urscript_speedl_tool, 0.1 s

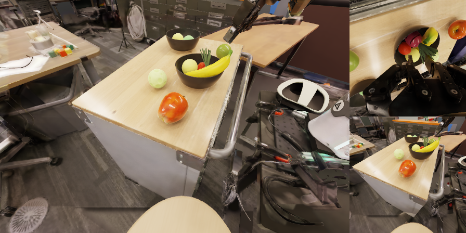R 167 164 471, -52 85 -6, -53 -38 -76, 32. Camera 310, -1 75 67, 100 1 0

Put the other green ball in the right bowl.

speedl(in_tool([-0.129, 0.148, -0.053, 0.14, 0.17, -0.09]), a=5)
rq_move(161)
